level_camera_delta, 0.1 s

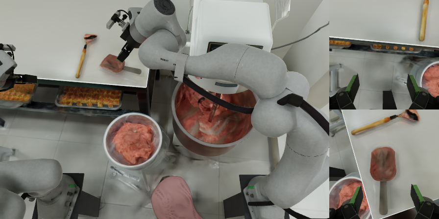R -164 801 663, -50 84 19, 38 1 93, 88. L -531 791 509, 1 88 48, 100 -1 0, 88. Camera 1753, 1 90 44, 100 -1 0

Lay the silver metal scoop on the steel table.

R514488488496499501500
